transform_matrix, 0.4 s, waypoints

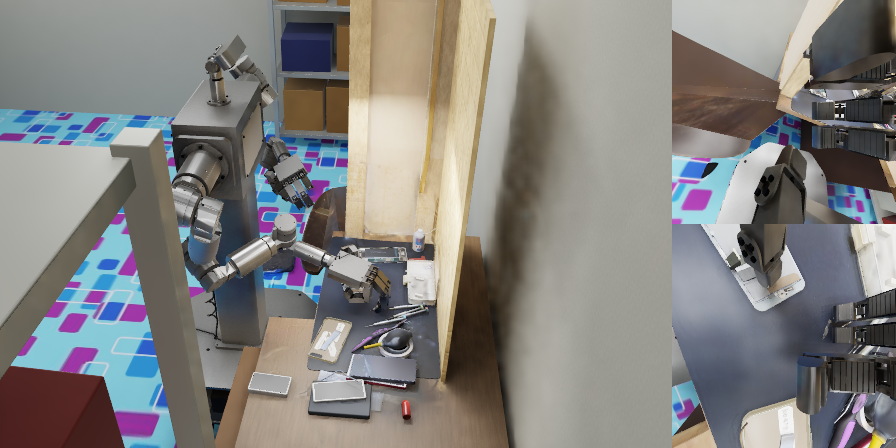R 426 -146 25, 8 22 -97, -68 73 10, 83, tips -60 -47 147, -84 -142 146, -59 -160 143, -6 -90 64. L 181 204 111, 22 -2 -98, 71 -68 17, 21, tips -57 92 118, -57 116 114, -34 142 123, -11 105 31. Camera 494 -1623 1291, -8 82 -56, 99 10 0
right matrix: -0.729 -0.679 0.084 0.426 -0.652 0.727 0.215 -0.146 -0.207 0.102 -0.973 0.025; gripper: 0.083; thumb: -0.060 -0.047 0.147; index: -0.084 -0.142 0.146; middle: -0.059 -0.160 0.143; ring: -0.006 -0.090 0.064
left matrix: 0.668 0.711 0.221 0.181 0.732 -0.681 -0.019 0.204 0.137 0.175 -0.975 0.111; gripper: 0.021; thumb: -0.057 0.092 0.118; index: -0.057 0.116 0.114; middle: -0.034 0.142 0.123; ring: -0.011 0.105 0.031

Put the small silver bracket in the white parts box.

right matrix: -0.735 -0.673 0.085 0.429 -0.646 0.732 0.215 -0.143 -0.207 0.103 -0.973 0.027; gripper: 0.084; thumb: -0.059 -0.047 0.147
left matrix: 0.667 0.711 0.220 0.181 0.732 -0.681 -0.020 0.204 0.136 0.174 -0.975 0.111; gripper: 0.022; thumb: -0.057 0.093 0.118; middle: -0.034 0.141 0.123
